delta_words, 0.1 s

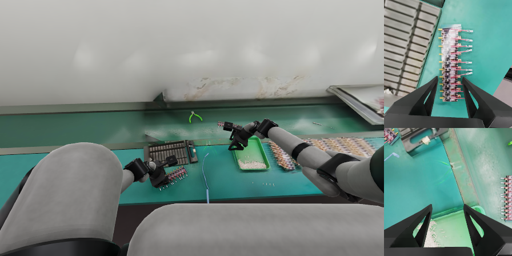R 213 639 508, -44 89 12, 27 0 96, 67. L -123 698 344, 33 93 17, 47 -1 -88, 53. Base. Camera 712, 1 72 70, 100 -1 0

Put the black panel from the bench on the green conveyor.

R right 0 tipaway 0 open 1 L away 1 close 42 B500500500
